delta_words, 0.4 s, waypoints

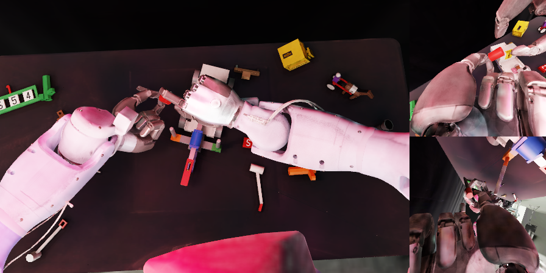R -68 755 243, -63 66 41, 48 75 -46, 35, tips -54 -66 200, -49 -110 200, -28 -75 101, -8 -76 93, 11 -84 84. L -106 795 264, 60 9 79, 44 79 -43, 4, tips -42 89 189, -42 100 188, -28 79 97, -7 80 91, 12 87 82. Camera 946, 0 98 20, 100 0 0

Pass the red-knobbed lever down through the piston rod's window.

R right 0 tipaway 0 open 2i500500500 L right 5 up 1 away 5 tipnear 2 ccw 1 tipright 4 close 4t500500500m500500500r500500500
